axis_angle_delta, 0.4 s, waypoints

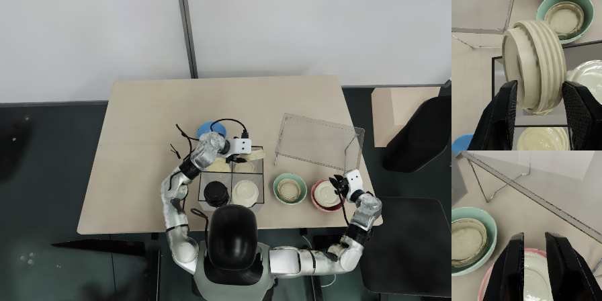R 311 -355 157, 78 43 -45, 48 -88 0, 18. L 349 -31 236, 15 -68 -72, -97 5 -25, 36. Camera -122 11 1078, 50 3 -86, 5 -100 -1

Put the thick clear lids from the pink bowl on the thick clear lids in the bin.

right position: -0.9 -4.1 -2.6; rotation: -0.44 0.86 -0.26 14.0; gripper: 1.8
left position: 1.7 1.1 -5.4; rotation: 0.70 -0.70 -0.13 16.5; gripper: 0.0
